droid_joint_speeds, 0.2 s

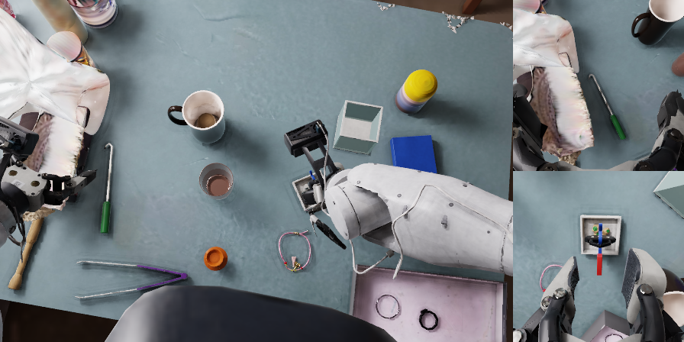R joints 20 -61 -44 -106 27 31 24, 406 -91 108, 29 20 -94, 56 -83 0, 47. L joints 109 -79 -123 -133 51 -29 -61, 354 353 221, 78 -21 -59, -26 -97 1, 120. Camera 189 -6 1039, 23 4 -97, 17 -99 0

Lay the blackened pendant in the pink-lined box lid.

[-0.03, -0.01, 0.01, 0.01, 0.00, 0.01, -0.01, 0.60, 0.00, 0.00, 0.00, 0.00, 0.00, 0.00, 0.00, 0.00]
